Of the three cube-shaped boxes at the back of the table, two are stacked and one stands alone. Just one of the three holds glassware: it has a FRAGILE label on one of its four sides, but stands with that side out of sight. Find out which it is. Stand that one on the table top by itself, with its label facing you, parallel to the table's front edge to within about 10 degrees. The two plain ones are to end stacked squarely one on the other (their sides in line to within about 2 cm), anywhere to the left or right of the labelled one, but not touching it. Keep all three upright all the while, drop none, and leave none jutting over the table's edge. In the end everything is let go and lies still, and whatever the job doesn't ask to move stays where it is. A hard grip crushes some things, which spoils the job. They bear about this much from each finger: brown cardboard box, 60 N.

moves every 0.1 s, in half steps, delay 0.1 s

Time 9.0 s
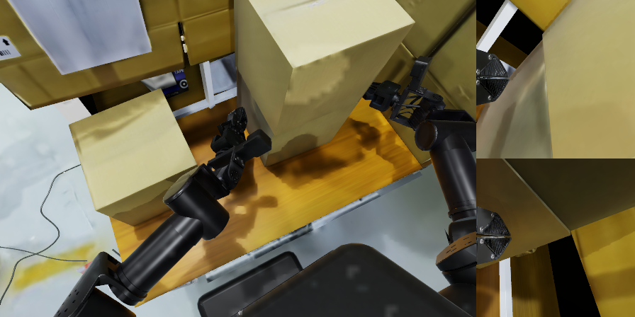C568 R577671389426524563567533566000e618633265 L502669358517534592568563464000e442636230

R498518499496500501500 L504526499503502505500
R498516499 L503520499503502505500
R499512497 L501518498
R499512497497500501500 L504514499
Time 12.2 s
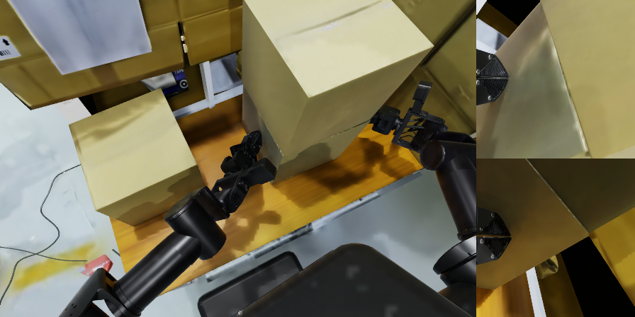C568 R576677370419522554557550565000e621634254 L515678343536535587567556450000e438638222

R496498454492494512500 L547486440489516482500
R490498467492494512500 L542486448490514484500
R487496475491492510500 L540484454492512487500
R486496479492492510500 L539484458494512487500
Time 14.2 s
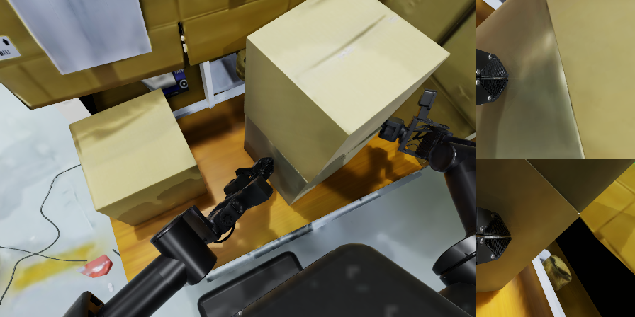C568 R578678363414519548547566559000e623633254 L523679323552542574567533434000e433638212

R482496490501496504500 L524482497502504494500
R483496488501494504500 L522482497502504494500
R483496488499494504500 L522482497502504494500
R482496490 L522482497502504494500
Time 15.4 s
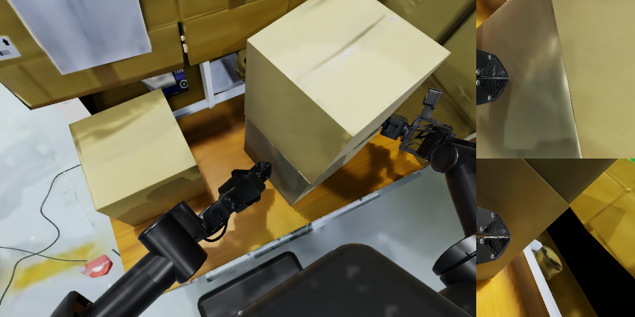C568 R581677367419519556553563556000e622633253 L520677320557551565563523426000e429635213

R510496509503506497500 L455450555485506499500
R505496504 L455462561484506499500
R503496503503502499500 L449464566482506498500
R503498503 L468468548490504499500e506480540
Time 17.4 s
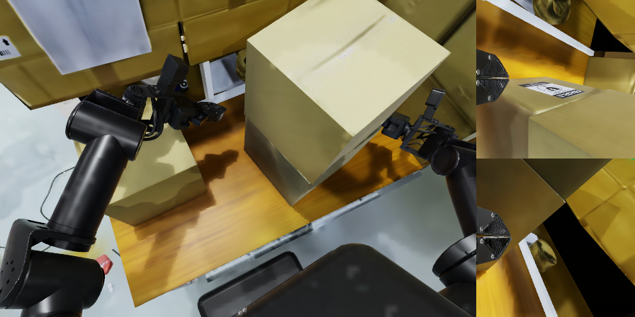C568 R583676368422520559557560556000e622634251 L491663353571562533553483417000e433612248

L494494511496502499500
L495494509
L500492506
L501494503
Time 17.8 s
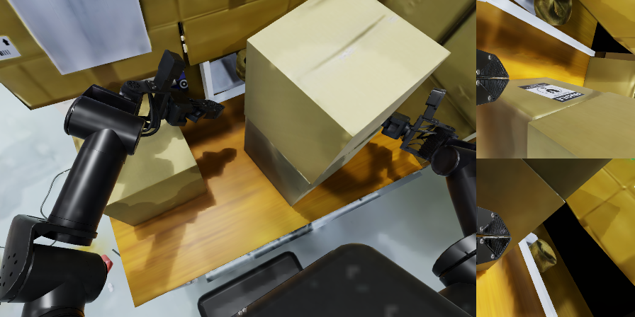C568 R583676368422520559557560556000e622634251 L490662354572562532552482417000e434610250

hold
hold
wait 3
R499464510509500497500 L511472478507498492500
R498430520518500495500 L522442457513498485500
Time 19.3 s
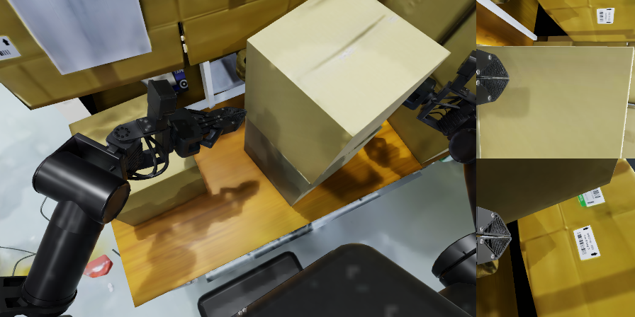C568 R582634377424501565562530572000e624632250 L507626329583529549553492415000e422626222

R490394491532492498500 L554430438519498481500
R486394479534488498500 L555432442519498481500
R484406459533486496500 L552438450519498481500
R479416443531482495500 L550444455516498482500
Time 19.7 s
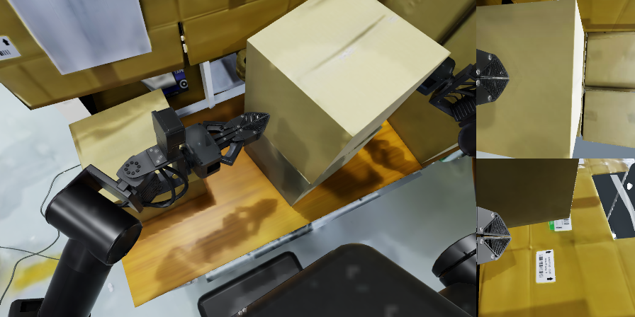C568 R579613372419487557556511582000e625632250 L518611318584510553553497415000e426633214

R488456465518488497500 L529470474508498490500
R499490491 L510492489e517514493
Le511508497
hold
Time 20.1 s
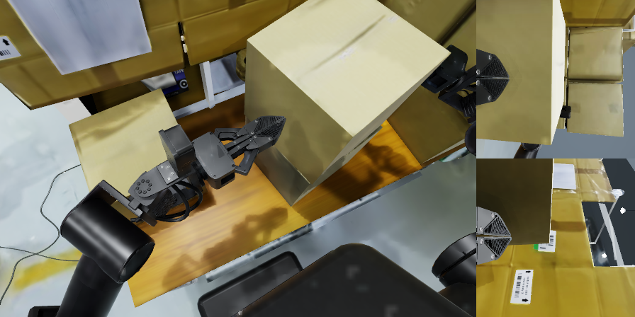C568 R577607368416484552552504585000e625631250 L522607314584504554554498416000e429636211

hold
hold
R487500487501492492500 L507502525501498498500
R478502476502486486500 L511502550502498494500
R485500482503490490500 L511500537
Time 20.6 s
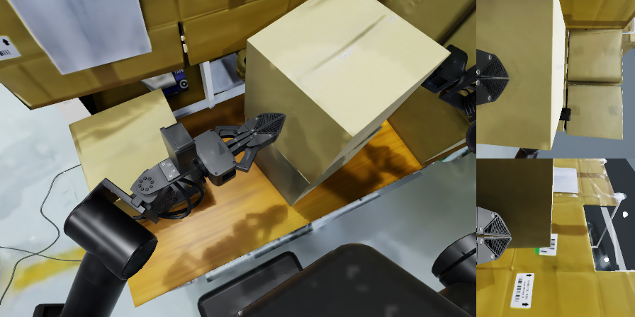C568 R575607365413488547548501588000e627630250 L523608319584502555555497416000e431637213

R486500485502490492500 L513498519
R479500481501486490500 L517496514501498496500
R480500485502488492500 L514496509
R476498482501488496500 L513498500
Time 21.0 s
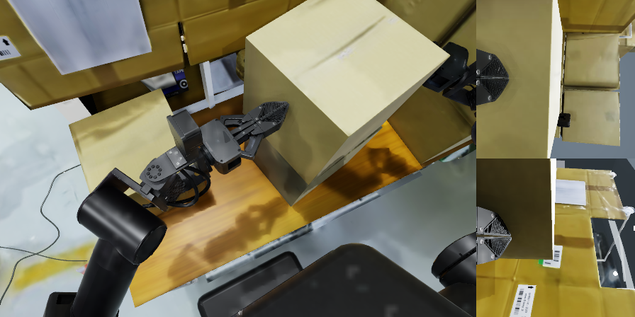C568 R574607364410492543543497590000e629628251 L524607323583501556556497417000e434638216

R476484482501490498500 L511486497
R480470483502492501500 L509472497
R480458483502492501500 L510460495
R480456483503492499500 L509458497
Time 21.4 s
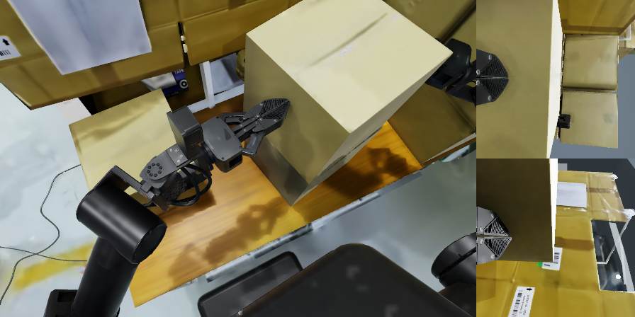C568 R574604363410493542542498591000e630626252 L524604323583501556556496418000e434638217

R480468483504492499500 L509472497
R480484483502492501500 L509488497e511504506
R480492483502492501500 L510496495
R480492485502492501500 L511496493
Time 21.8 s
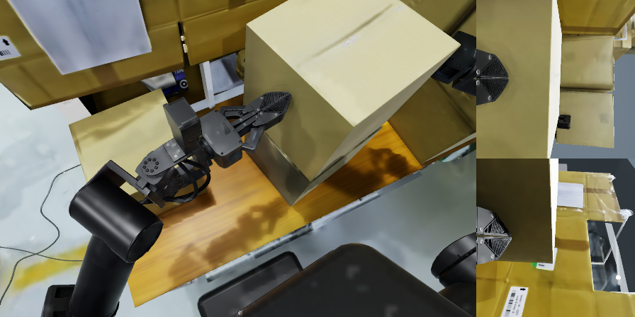C568 R574601363410493542542497591000e631625253 L524601323582501557557496418000e434637219

R480492485502492501500 L511496493
R480492483502492501500 L510496495
R480492483502492501500 L510496495
R480492483502492501500 L511496493
R466492481502490501500 L496496492
R452490478502486501500 L480494491
R435488475503482499500 L459492491501500498500
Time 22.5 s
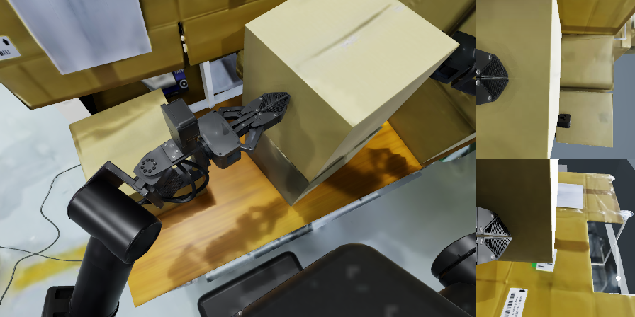C568 R572601363409493541541497591000e631625253 L522601323583501556556496417000e434637218

R425488473503482499500 L446492491503498499500
R416488473502482501500 L438492490502496501500
R415488470502484501500 L434492489500494500500
R425488472503486499500 L442492490e486500470
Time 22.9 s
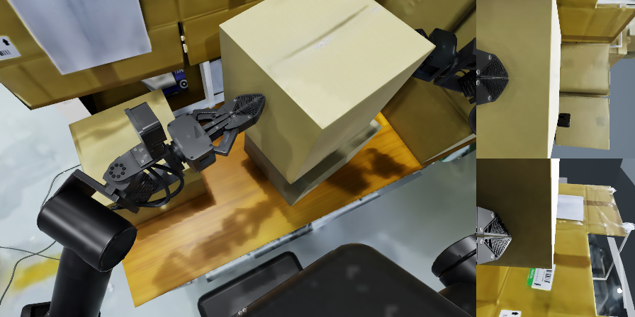C568 R560600361406493534534496594000e630625256 L510600321581501558558496419000e429635213

R427488472503486499500 L442494492501496498500e490500472
R421490472502488501500 L437494492501494498500
R421490470502488501500 L435492492
R420490468502488501500 L434492491500496500500
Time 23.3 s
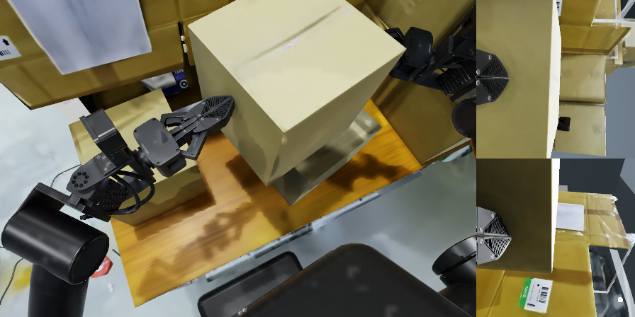C568 R547599359405494530530495595000e629626259 L497599320579501561561496421000e425634206

R418488469502490501500 L429492492500492500500
R420488468503490499500 L433494493500492500500
R420490468503490499500 L435496492500494500500
R420490468500490500500 L432494490500494500500e493496475
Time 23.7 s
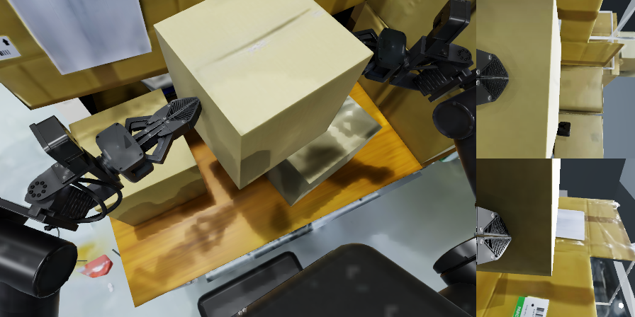C568 R532598356404494527527494596000e626627263 L481598318576501565565496424000e420631200

R421490466500488500500 L434494491500494500500e497498476
R423490467502490501500 L433494493501494498500
R420490468502490501500 L433496493501494498500
R423490467502490501500 L435496492500494500500
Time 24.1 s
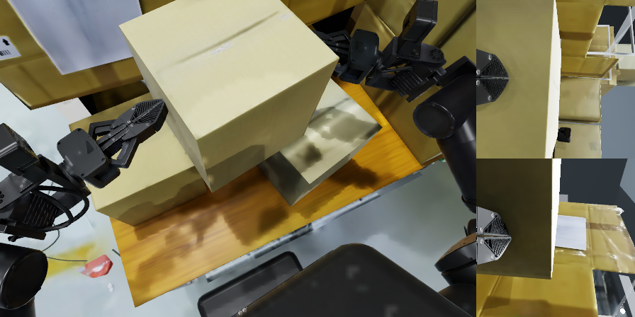C568 R520597353403494524525495597000e624628267 L468597317573501568568496427000e419630195

R423490467502492501500 L436494490500494500500
R421490466502492501500 L434494491502494501500
R423490467502492501500 L435496492503494499500
R423490467500492500500 L435496492501494498500
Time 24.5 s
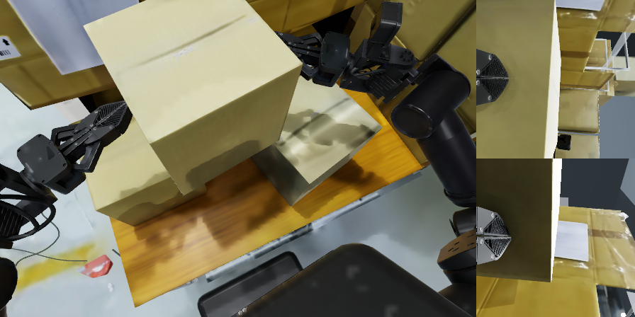C568 R505597350403495523523494597000e618630272 L452596315569501573573497431000e416627190

R421492464499492502500 L435496492500494500500
R423490465501492503500e455518523 L437494492500494500500e497496495
R423492465502492501500 L438496490500496500500e499498497
R421488466502494501500 L435494492503496499500
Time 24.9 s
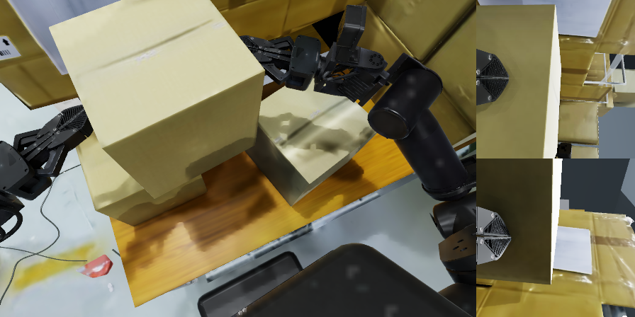C568 R491597348403495522522494597000e610632277 L438596314565502576576496435000e415625188

R423488465501494503500 L437494492503494499500
R424492463499494502500 L437496492500494500500
R421496464499494502500 L438498490500496500500
R423494465499494502500 L439496493502496501500
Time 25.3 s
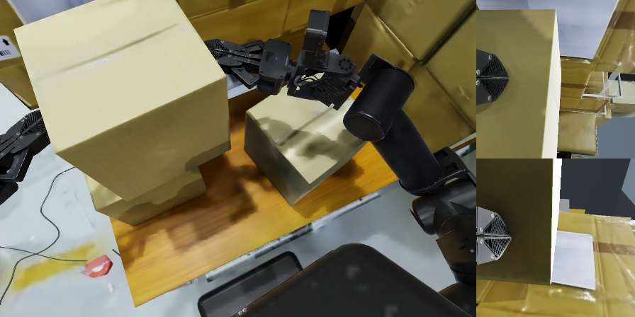C568 R478596345403495522523493597000e601634281 L423596313561502579579496439000e413624187

R423502465 L439502493502496501500
R427506466499496502500 L444508492502496501500
R435508468 L451510495
R459502472 L478504497
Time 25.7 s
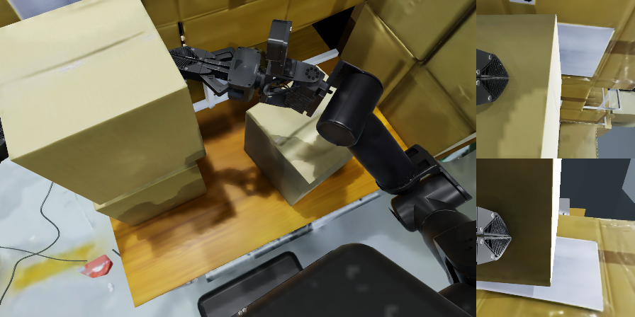C568 R466598342403495523524494597000e594636283 L411598311558502582582497442000e412622186

R474512477e480514489 L494512500501500498500
R479520481501498503500e485516482 L501522498
R478526478 L501528498
R482522477 L503524499500502500500e513516504
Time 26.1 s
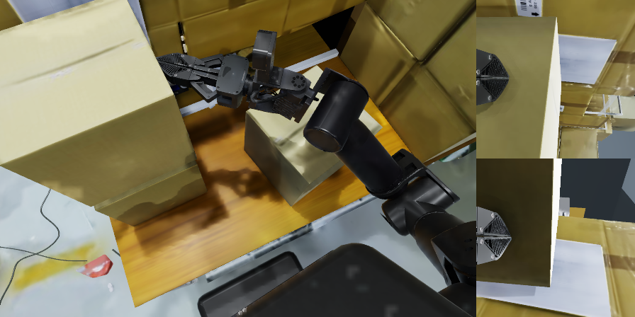C568 R462601342403495524524493597000e590638282 L406601311556502583583497444000e412622187

R485512481 L507514498e511514504
R490510480 L511508497
R490508480 L513510498
R492510480498496499500 L513512500
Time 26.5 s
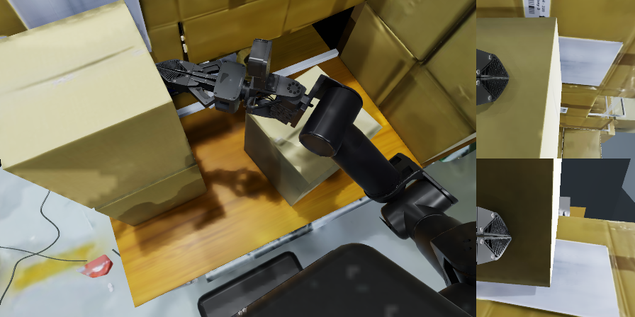C568 R461605341403495524525493597000e590639280 L405604311555503583583497445000e414624187

R491510482 L513512500
R491510482 L513512500
R491510482 L513512498501502498500
R492506480 L515508499
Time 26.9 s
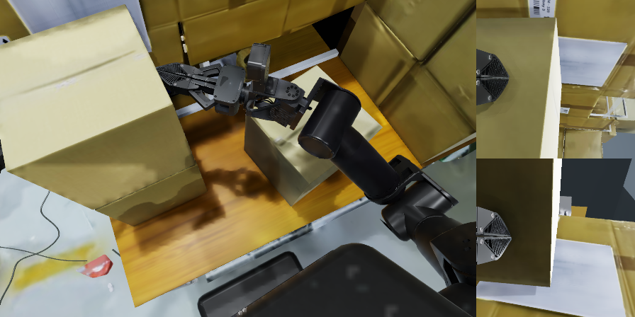C568 R461607341403495525525493597000e590639279 L405607311555503583583497445000e414625187

R492504480 L515504501
R491502482 L513502500
R491502482 L513502500
R491502482 L513502500
R491502482 L513502500
R491502482 L513502500
R491502482 L513502500
R491502482 L513502500
R515502501498500499500 L494504487500502500500
R538504519497504495500 L472506476498500499500
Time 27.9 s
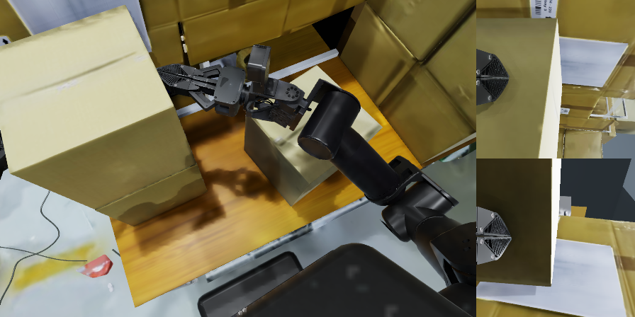C568 R462607341403495524525494597000e592639279 L405607310556502583583497444000e415625185

R558512529495506490500 L476518458494500498500
R567514534495506490500 L490526446494500500500
R567516532495504490500 L505536441494502500500
R546512521496504492500 L505528459
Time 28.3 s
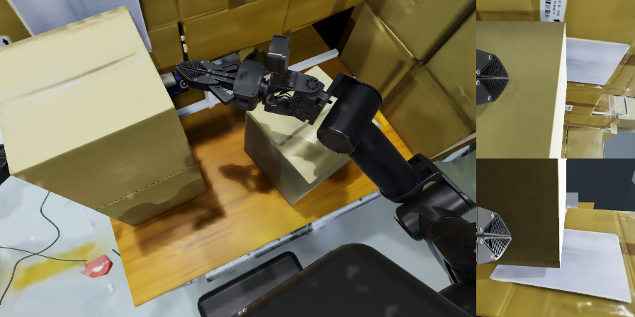C568 R472609346404501527527496596000e598637279 L402610302556504583583495444000e415625180

R544512520496504492500 L511530459494502498500
R554518522494504492500 L522532446494504500500
R568522530495506490500e533490488 L526538439492504499500
R544516519496502494500e518496489 L517528459494504498500
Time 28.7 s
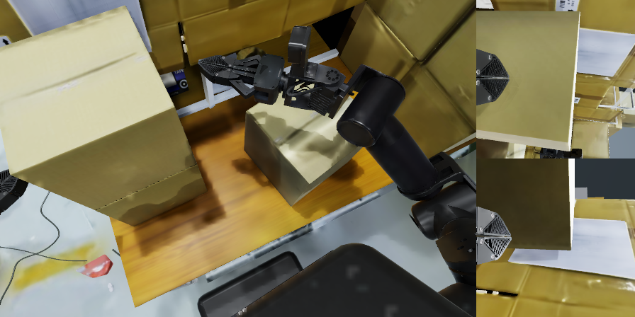C568 R483613351405508529529498596000e605635278 L405616292558507581582493443000e419625172

R544514519496504494500 L522528463494504498500e523512474
R556520522494504492500 L531530455494504500500e532514466
R567524528495506490500 L536536447492504498500
R546518521496504494500 L524526464492502498500
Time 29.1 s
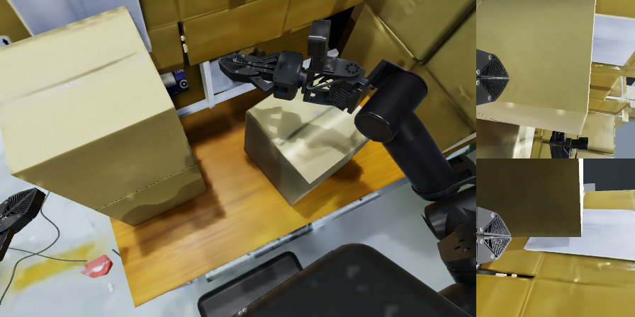C568 R495616355406514531532500595000e611632276 L412622282561510579579490440000e424627165

R546520519496504494500 L528526473492502499500
R556522520494504492500 L538526472492504499500
R569526528492506491500 L546534469490504499500
R546518519496504494500 L530524478494502500500
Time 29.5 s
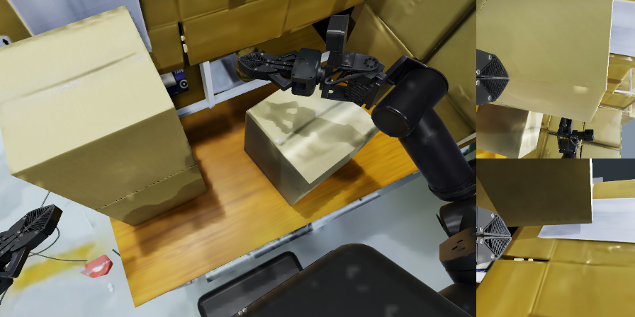C568 R503619359407519533533502594000e615630275 L418626278562514577578487439000e428627160

R546520519496504494500 L535522495494502500500
R556524520494506492500 L547526505492502499500
R569528527493508489500 L559530506492504499500
R546518515494504494500 L541522505494504500500
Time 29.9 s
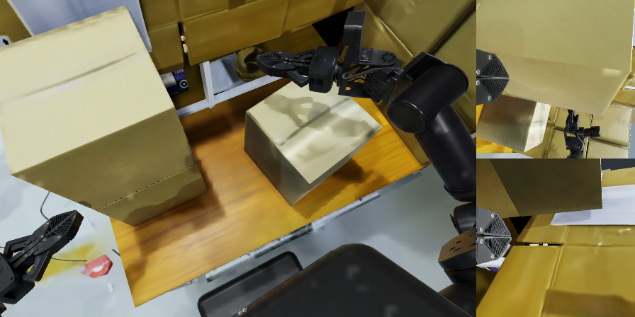C568 R514623363410524535537503593000e620627273 L426631277564518575577484438000e430627156

R545518517496504494500 L542520514494502500500
R557522518494504494500 L553526525494502500500
R568526524492506491500 L565528527494504500500
R543518516496504494500 L541516517
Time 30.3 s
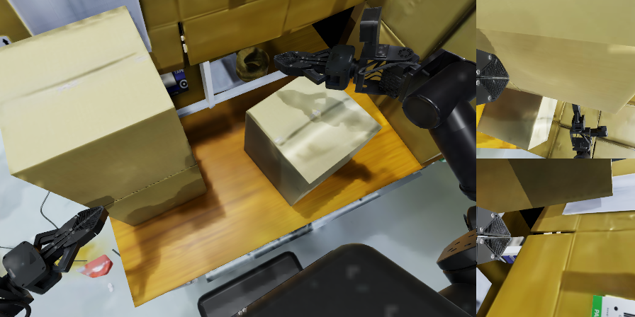C568 R524627366412530536539506592000e624624272 L436636280565521573576481438000e432628156

R540518513496504494500e506498494 L542512520496504501500e507516517
R552522515494504494500 L551522529493502502500e507520523
R561522520494506494500 L562518537
R542516514496506494500 L541510524
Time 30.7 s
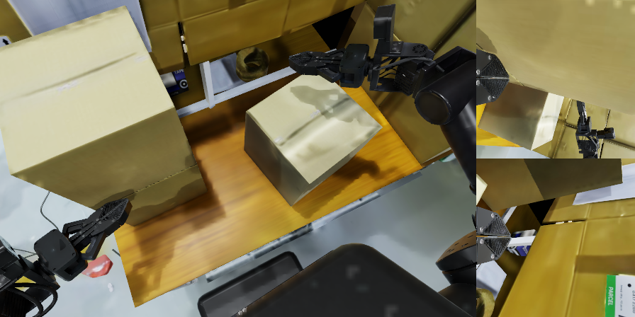C568 R535632370414535537542508590000e627622271 L447641286565525571576479438000e433631160

R541516511496504494500 L541514522497502501500
R549520512494504494500 L551520529495502503500
R560524517492506493500 L565520534495502503500
R539518510496504494500 L541512524
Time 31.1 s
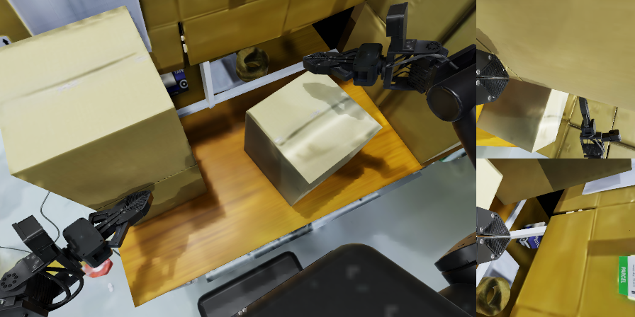C568 R543634372416539538545509589000e629620270 L455645291565528570576478438000e433634163

R539518510496506494500 L543510522499502502500
R548522509494506494500 L551520531498500506500
R557524512492506493500 L565520534498502506500
R539516509495504496500 L543508522
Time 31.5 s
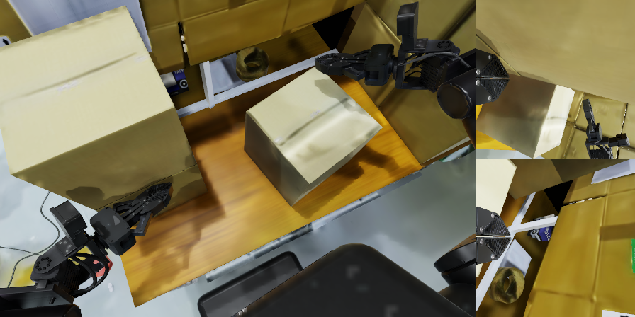C568 R553639374420545539548511587000e631617269 L466650297564532570576480439000e434637168

R537518508496504494500 L543508522499500504500
R546524508494504494500 L551518529498498508500
R554528509492506493500 L568516530498502506500
R536520505496504494500 L544508520
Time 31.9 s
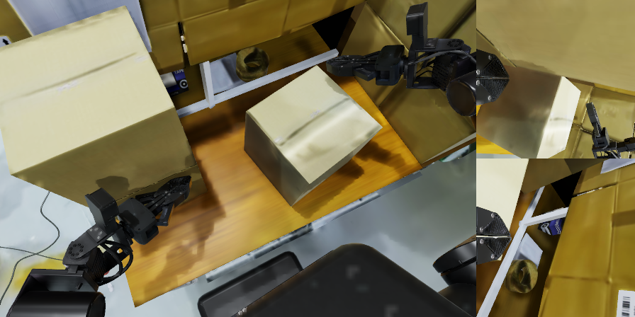C568 R560642375422549539551513585000e633616269 L474653301563536569577481440000e436639173

R533522502496504494500 L544508520500500506500e521518526
R541528503493504496500 L552516527501498511500e525522533
R549532503492506493500 L572512530501500509500
R533522502494504494500 L548508520500500506500
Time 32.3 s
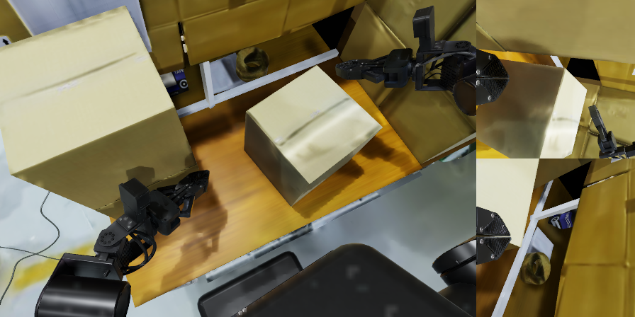C568 R568647376425553539554515583000e634614269 L484657306560540570579485440000e439643178

R527526496493504496500 L549508518502502507500
R530538491491504495500 L553520525505500512500
R535546488489504494500 L568524524503500511500
R523530493493504496500 L548514515502500507500
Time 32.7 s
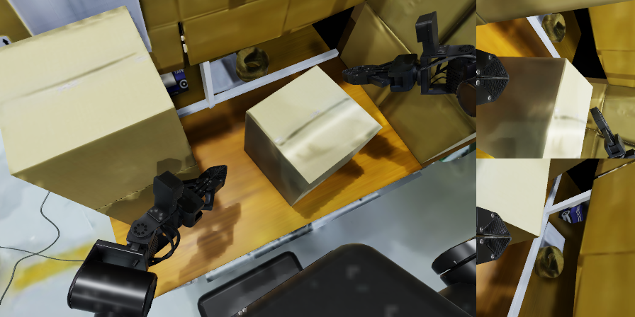C568 R574653375428558538556517581000e635613268 L494660310556543571580492441000e442645184

R516534488493504496500 L548514515504502506500
R516544482490502497500 L551526523507500511500
R518548478489502496500 L563528520505502510500
R513536485490502497500 L546518513504502506500
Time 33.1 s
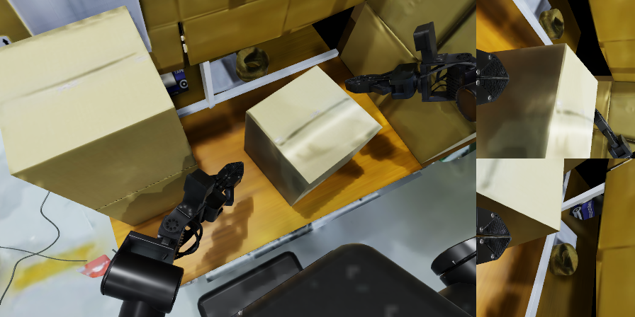C568 R578662372430562536559521578000e635613267 L506666315553545572581500441000e447648188

R509530486492500498500 L536514514504500506500
R507528485492500498500 L531518514504500506500
R505526485494500498500 L534514511505502504500
R504522487494500498500 L524514510504500506500
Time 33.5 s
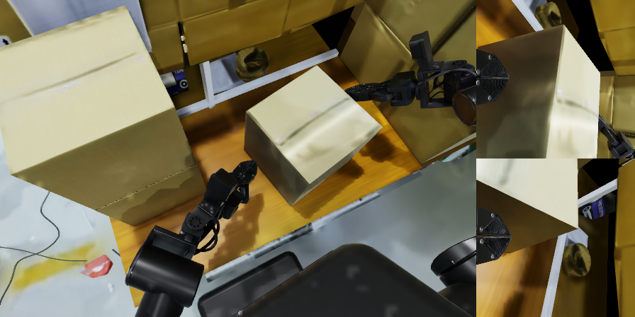C568 R580667370431565533559523577000e635613266 L512669317551544574580505441000e449649191

R504518489 L521510507
R503514490496500501500 L519506506503500503500
R502512492 L513504506
R502510494 L511506506
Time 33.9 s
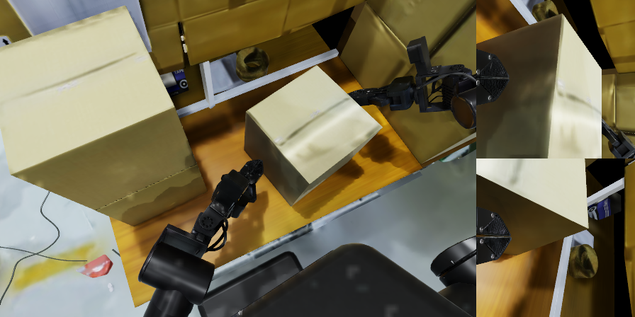C568 R580669368431565531559525577000e635614266 L516671318550544574580508441000e451649192

R500510494498500499500 L510504508504500501500
R502510494 L511504506
R502510494496500499500 L510506503501500503500
R502508494 L507504504
